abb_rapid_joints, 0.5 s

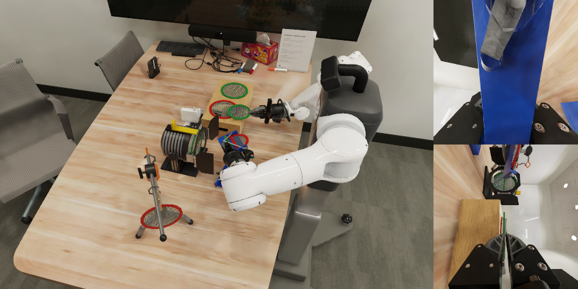R joints 35 28 -89 -100 -47 -6 -51, 323 -327 116, 92 40 -1, 1 0 100, 4. L joints 4 -56 53 -110 -10 12 46, 391 -51 130, 55 -80 -21, -33 2 -94, 21. Camera 182 810 1042, 19 -67 -71, -96 -27 0
T_ROB_R: MoveAbsJ [34.9,27.7,-89.3,-99.6,-46.9,-6.5,-51.2], vmax, fine, tool0;
T_ROB_R: g_MoveTo 3.6;
T_ROB_L: MoveAbsJ [3.8,-56.0,52.7,-110.5,-10.2,12.1,46.3], vmax, fine, tool0;
T_ROB_L: g_MoveTo 20.5;

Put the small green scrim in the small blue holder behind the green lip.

T_ROB_R: MoveAbsJ [2.2,27.9,-56.7,-115.9,-48.8,-21.9,-49.0], vmax, fine, tool0;
T_ROB_R: g_MoveTo 0.0;
T_ROB_L: g_MoveTo 0.0;
